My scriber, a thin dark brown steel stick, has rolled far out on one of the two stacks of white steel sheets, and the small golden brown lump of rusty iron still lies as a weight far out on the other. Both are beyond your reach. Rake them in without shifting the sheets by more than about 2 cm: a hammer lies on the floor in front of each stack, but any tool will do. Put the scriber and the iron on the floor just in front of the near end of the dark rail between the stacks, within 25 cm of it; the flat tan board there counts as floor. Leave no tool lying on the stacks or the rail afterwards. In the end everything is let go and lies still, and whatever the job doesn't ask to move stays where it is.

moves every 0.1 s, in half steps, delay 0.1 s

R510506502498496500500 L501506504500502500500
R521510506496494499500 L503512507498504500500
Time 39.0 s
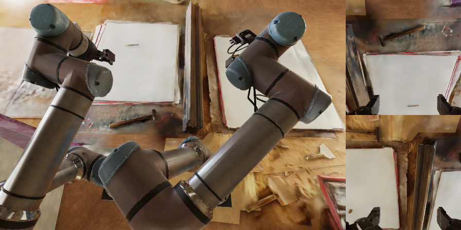C559 R568639386502588547400500504088 L428639394502588548400501502087

R550528514490484500500 L505532517496512501500
R579540521486474499500 L509548526493518503500
R617562528480460500500 L513576539489528504500
R647580532476450500500 L515598548487534504500
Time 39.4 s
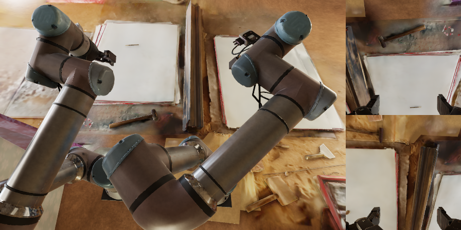C559 R575643388499590543400500497088 L429643396504589546400501507087

R667598529475442503500 L516622556485542503500
R681612524477436506500 L517640562484548501500
R685624514480434508500 L513654559484554499500
R684632506483432513500 L510664557484556497500
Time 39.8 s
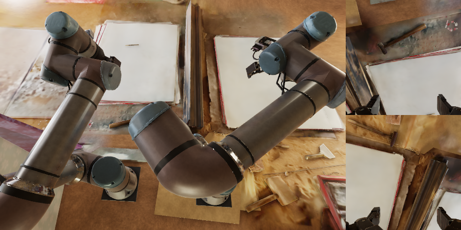C559 R595655391489594532404498473088 L431658403510592539403500525087

R680642495489432516500 L503670549487558495500
R676648486492432519500 L498674542489560494500
R670654475498432522500 L492676533494560491500
R663660466501434525500 L489678526496560487500
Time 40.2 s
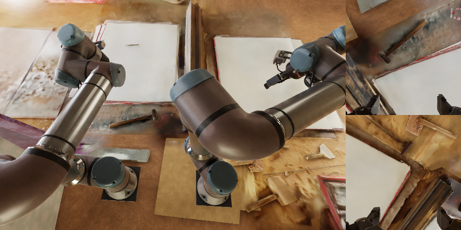C559 R616672391474594522416490447088 L432678409520593530412504547087

R653666453507434528500 L485678514501560486500
R646670446511436529500 L481678505503560482500
R636676438517438530500 L479676492508560479500
R627680432520440532500 L477676481512558478500
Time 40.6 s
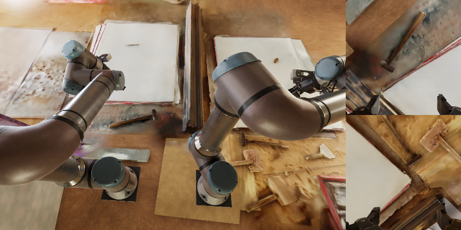C559 R634692385459590515435483426088 L430700411533592523427509568087

R614686424526442533500 L477674469517558475500
R605688418530442534500 L478672457523558474500
R592690411534446535500 L479660447528554473500
R580692407538448536500 L481648439532552471500
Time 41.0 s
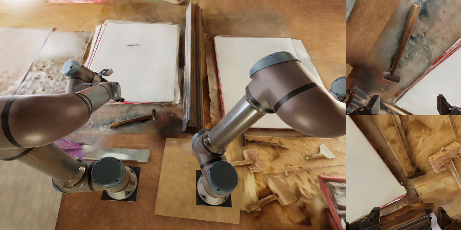C559 R648714377443581512458484411088 L427721407547586519447511584087

R565678413539454532500 L485626440531544473500
R552662418537460529500 L488606443531538477500
R539628434530470524500 L490578453524528482500
R528598450525478519500 L495558462519520487500
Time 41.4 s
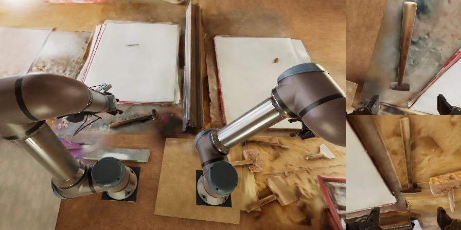C559 R656735366431571512477494403088 L425736400560578520464504593087

R516562466516486511500 L497536475512514492500
R510538479509492506500 L499522486507508495500
R506520489506496503500 L500512492505504497500
R503510494 L499506496
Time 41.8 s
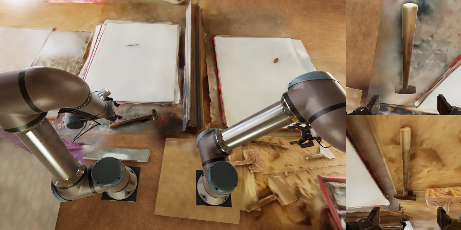C559 R658742363427567513483499402088 L425740397563575520469501595087

R503504496 L498504498
hold
hold
hold
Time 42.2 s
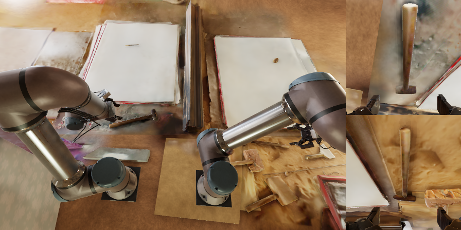C559 R658742362427567513483500401088 L425740397564574521469500595087

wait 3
R500512502 L502510500
R498522502 L504520503
R495554505500498500485 L507552503500500500485
R491582506500498500485 L509580506500500500485
R486620510500498500469 L513618507500502500469
